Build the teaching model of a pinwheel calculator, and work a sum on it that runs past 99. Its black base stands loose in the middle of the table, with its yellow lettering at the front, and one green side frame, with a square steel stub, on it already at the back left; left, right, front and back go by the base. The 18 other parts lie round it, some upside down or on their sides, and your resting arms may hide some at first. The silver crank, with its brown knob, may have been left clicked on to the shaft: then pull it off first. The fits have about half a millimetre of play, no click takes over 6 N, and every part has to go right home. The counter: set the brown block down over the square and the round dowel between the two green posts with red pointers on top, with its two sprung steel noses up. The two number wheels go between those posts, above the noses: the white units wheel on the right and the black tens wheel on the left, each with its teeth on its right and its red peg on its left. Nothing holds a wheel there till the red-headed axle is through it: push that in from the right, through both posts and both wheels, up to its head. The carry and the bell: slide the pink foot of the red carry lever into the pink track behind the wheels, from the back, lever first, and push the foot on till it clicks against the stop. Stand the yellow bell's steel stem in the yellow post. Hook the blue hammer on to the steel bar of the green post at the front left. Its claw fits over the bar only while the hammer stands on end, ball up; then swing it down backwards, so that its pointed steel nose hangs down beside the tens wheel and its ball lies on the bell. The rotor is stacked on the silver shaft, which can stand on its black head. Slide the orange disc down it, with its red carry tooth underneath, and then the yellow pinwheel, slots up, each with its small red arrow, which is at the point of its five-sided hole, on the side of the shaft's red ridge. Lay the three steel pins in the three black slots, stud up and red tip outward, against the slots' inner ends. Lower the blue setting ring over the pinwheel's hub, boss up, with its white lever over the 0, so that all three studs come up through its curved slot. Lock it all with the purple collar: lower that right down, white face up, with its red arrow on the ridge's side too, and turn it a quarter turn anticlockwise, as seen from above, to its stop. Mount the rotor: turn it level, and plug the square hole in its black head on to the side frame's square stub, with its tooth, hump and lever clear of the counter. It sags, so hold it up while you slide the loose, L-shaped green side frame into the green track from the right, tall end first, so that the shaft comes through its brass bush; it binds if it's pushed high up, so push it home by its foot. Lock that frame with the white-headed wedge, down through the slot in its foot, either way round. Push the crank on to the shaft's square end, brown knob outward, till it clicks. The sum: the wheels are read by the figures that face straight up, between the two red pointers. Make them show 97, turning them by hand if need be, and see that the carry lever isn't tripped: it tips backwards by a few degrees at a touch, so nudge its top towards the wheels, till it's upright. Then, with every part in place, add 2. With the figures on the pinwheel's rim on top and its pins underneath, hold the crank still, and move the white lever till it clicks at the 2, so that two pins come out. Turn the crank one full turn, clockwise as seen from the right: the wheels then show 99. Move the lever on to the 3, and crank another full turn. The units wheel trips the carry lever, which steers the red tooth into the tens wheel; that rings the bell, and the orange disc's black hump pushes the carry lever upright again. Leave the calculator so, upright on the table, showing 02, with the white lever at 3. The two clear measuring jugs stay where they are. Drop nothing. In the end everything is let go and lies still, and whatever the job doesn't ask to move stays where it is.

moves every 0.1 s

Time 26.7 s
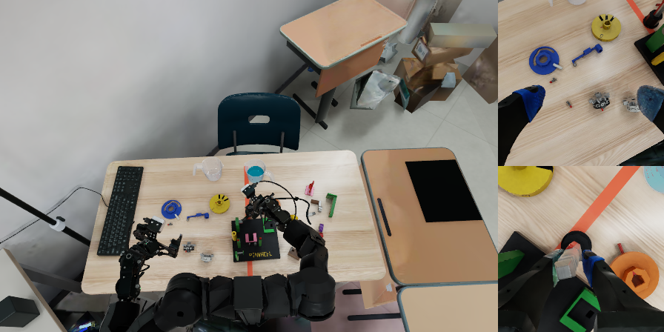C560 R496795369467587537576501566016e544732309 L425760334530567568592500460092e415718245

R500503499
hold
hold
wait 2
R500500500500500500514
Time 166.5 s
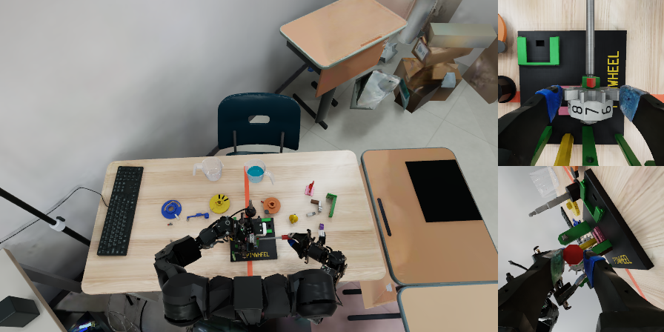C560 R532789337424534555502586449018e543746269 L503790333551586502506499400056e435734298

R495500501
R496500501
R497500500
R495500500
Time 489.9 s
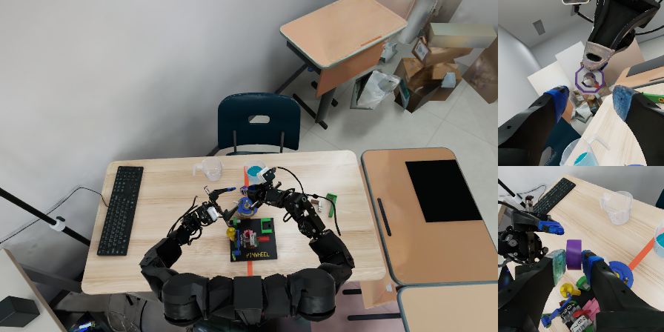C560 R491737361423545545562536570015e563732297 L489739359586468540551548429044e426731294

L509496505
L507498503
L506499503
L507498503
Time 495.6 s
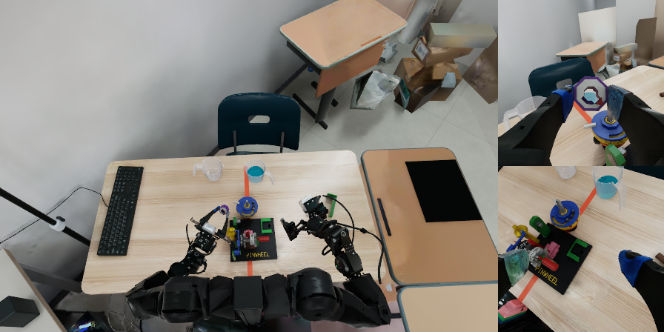C560 R531748344446560559581518555091e578725263 L474753351549486586587514453032e419732271

R539534489500508490500 L463532471482479495490
R538533489500510489500 L462532472483479495490e500495467
R537531489501512489500 L462532472483479495490e503496469
R521518493500507494500 L461533473483478495490
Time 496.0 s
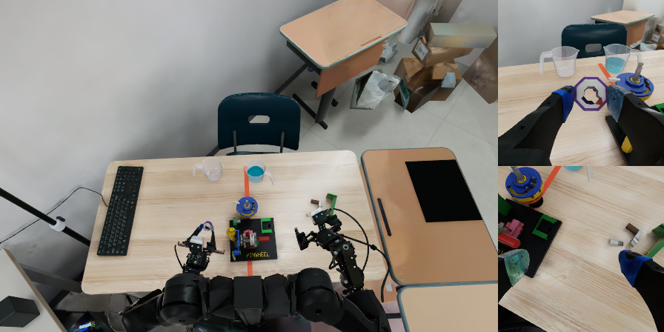C560 R547762339465567566590503544091e576723252 L456768339516510598599498484032e418729258

R508507498499503499500 L463533473483479494490
R502500501 L463532474483479494490
R502499501 L463532474483479495490
R502499502 L465533475484479495490e511502480
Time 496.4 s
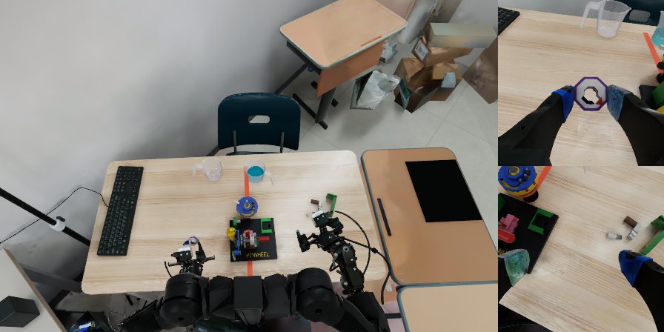C560 R548764339467568566590502543091e575723251 L442779331491531595599490512032e419728252

R501499502 L466534475484479495490e514505481
L468532477484479495490
L471529480485481496490
L477524485488483497490
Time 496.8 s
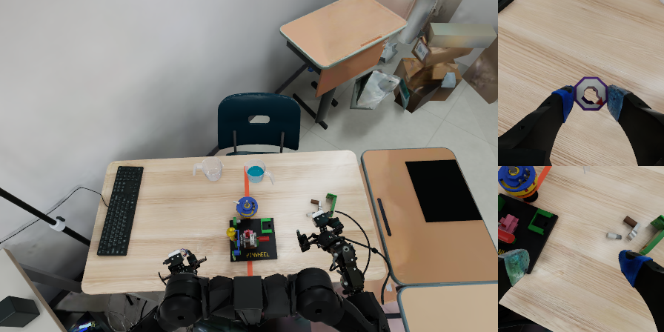C560 R548764339467568566590502543091e575723251 L429794321468554578589490544032e424730247

L480522487488484497490
L484521490489485496490e517512497
L484519493490486497490e519514498
L487523493493488498490
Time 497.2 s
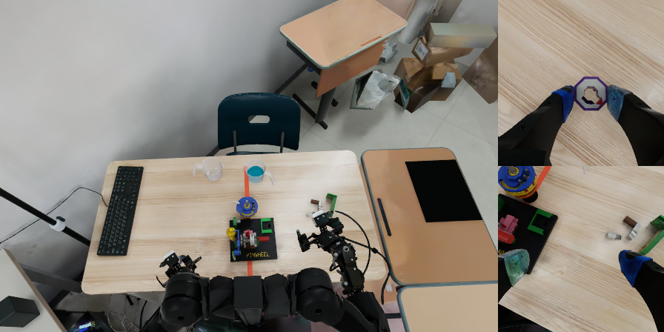C560 R548764339467568566590502543091e575723251 L423803316457567560578495562032e429734246

L491525497495492499490
L496516498497496500490
L499504501
hold
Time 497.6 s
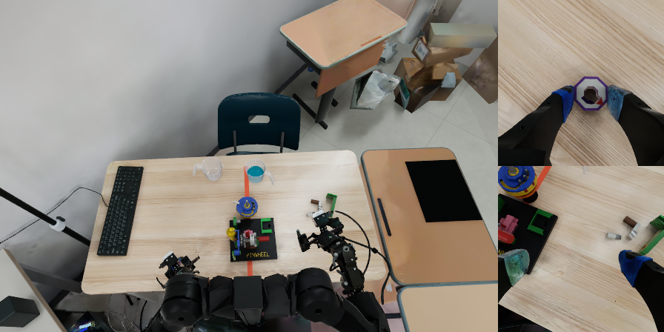C560 R548764339467568566590502543091e575723251 L421808316453569556575497566032e432737248

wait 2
L502502501
L502504501502500500490
L501506501
L500506499
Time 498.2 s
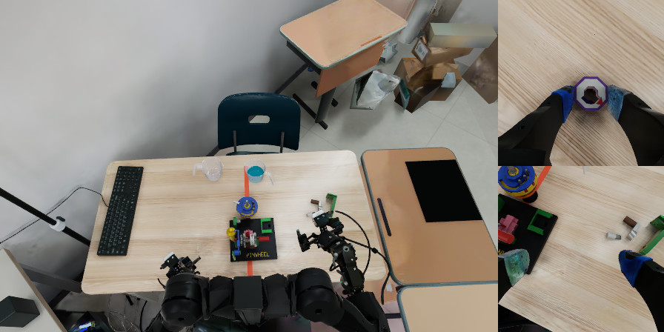C560 R548764339467568566590502543091e575723251 L421810316454568556575496566032e433738248

L499503501e507503499
Le506502498
L500501498
L499501498
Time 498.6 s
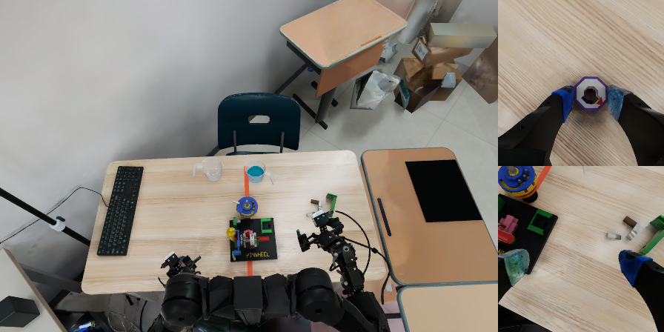C560 R548764339467568566590502543091e575723251 L421810317454567558575495566032e435739249

hold
hold
L500500499499500500518
L500501499499500500518
L500500500500500500512
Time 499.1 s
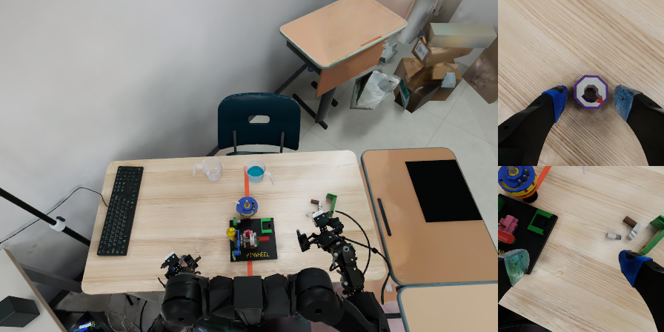C560 R548764339467568566590502543091e575723251 L422810317454568557575496566047e435738248

hold
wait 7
L506491493
L512482486
L513485487500506503500
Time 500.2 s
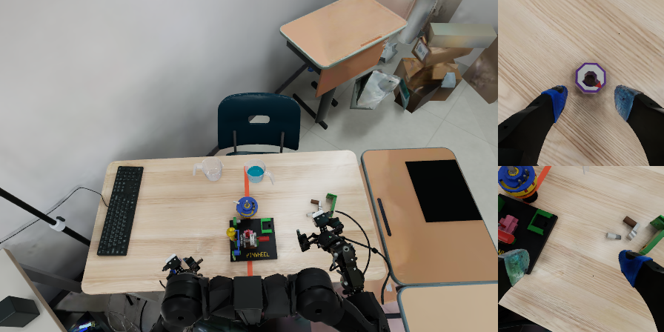C560 R548764339467568566590502543091e575723251 L425807313454568557575496566047e435737245

L506489493500511508500
L503495497499515511500e499495493
L503497499499517512500e500496494
L501500498498519513500
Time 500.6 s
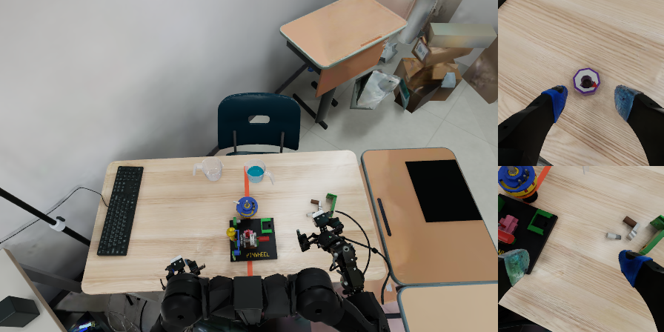C560 R548764339467568566590502543091e575723251 L425803313457560567587509548047e433734242

L500500497497523515500
L500499498497527516500
L500499500497529517500e488491500
L500499500497530517500e489491499
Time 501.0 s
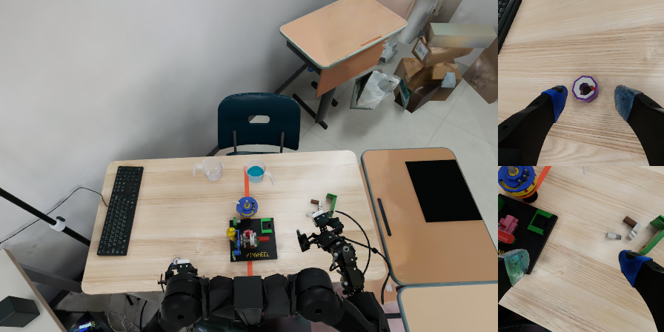C560 R548764339467568566590502543091e575723251 L427801314473553581594532511047e427730244

L496500497497527516500
L496500498497529516500
L499500500497531515500
L499500501497532514500
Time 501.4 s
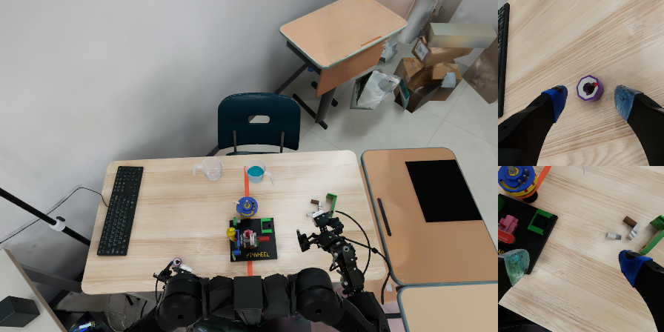C560 R548764339467568566590502543091e575723251 L426801313497552585581551471047e420726247

L498499502497532513500e484489512
L497499501498532511500e486490513
L496498502498531509500
L494498503497532509500
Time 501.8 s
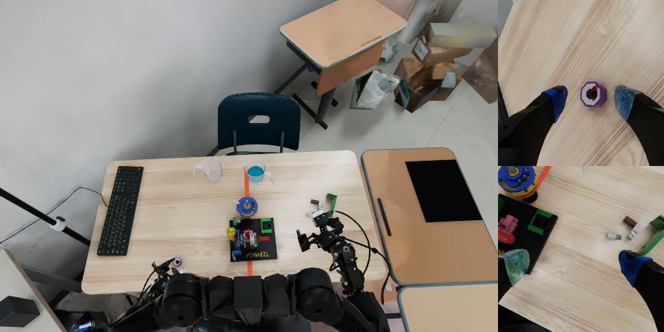C560 R548764339467568566590502543091e575723251 L427801314525556579556559441047e415722252

L496499503496533509500
L495499503493531510500
L494498504492530511500
L495496506490529512500
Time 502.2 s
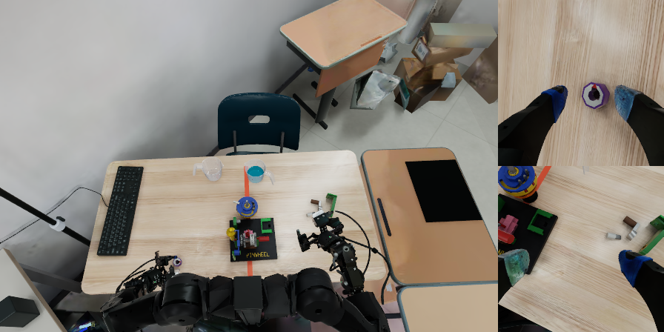C560 R548764339467568566590502543091e575723251 L426801313550570551509555417047e410718261

L494497507488527514500
L494495508488526515500
L497494509488526515500
L497495510490524514500
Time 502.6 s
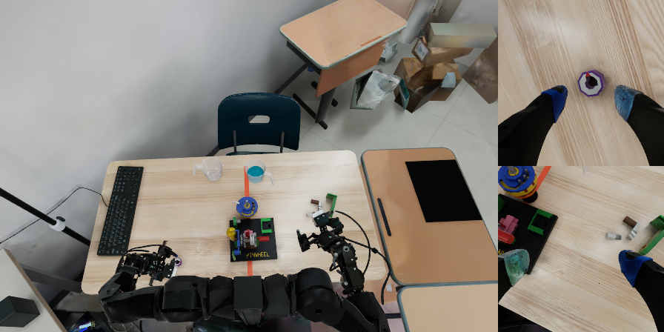C560 R548764339467568566590502543091e575723251 L423801314545588516465534413047e408716269

L498496511492523512500
L499498508492520510500
L501498507492517508500
L499499505491515509500
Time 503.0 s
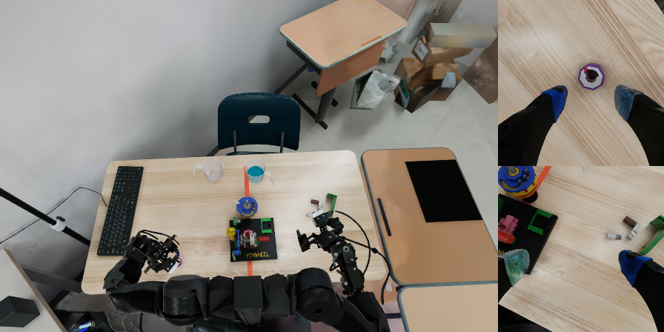C560 R548764339467568566590502543091e575723251 L423800315532594493437516424047e410717277

L499500505491514510500
L501505504493511509500
L502509502495509508500
L501506499497505505500
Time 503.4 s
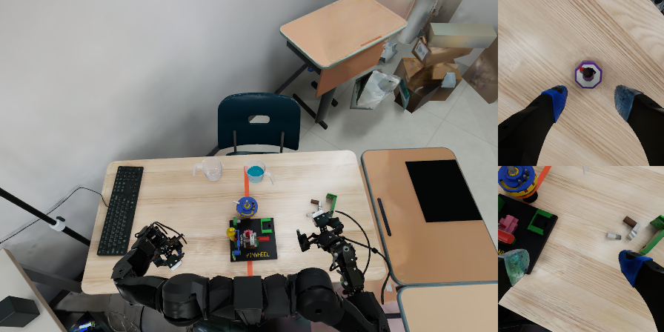C560 R548764339467568566590502543091e575723251 L423803316519596481425501433047e412720283

hold
hold
L498500500
L498500500
hold
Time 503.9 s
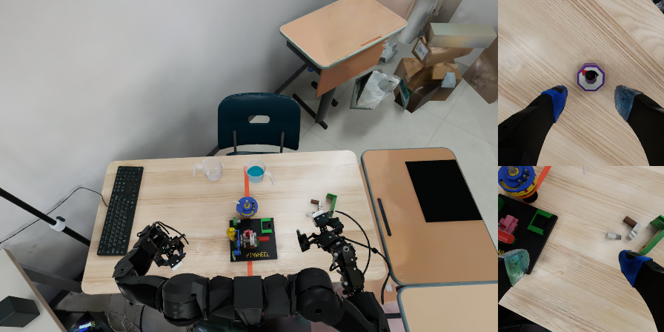C560 R548764339467568566590502543091e575723251 L423803316518596480425500434047e413720283

L499505499
L500510498
L500508498
L502508498
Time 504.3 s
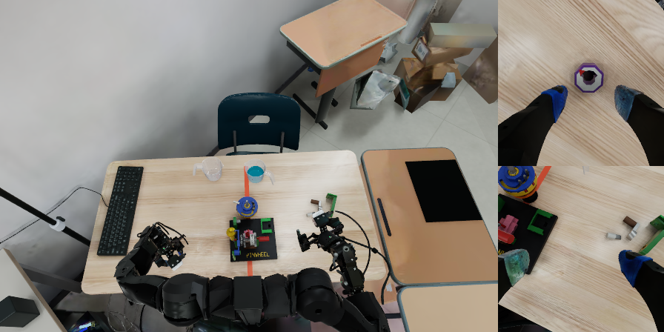C560 R548764339467568566590502543091e575723251 L423805316518596480425500433047e413721284

L501509497
L502510497e503501505
L503510497e503501506
L501508498
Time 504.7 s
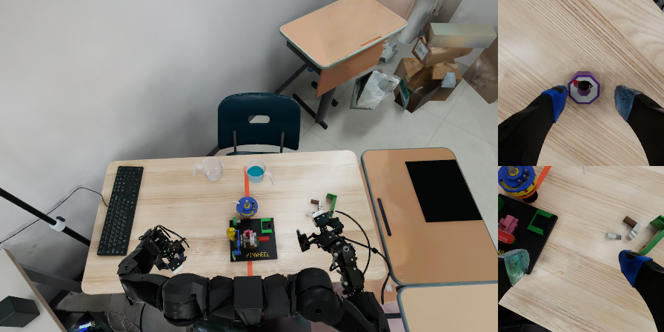C560 R548764339467568566590502543091e575723251 L423809314517596479425498434047e414722285

L502507500
L502507500
L502504500
L501502500
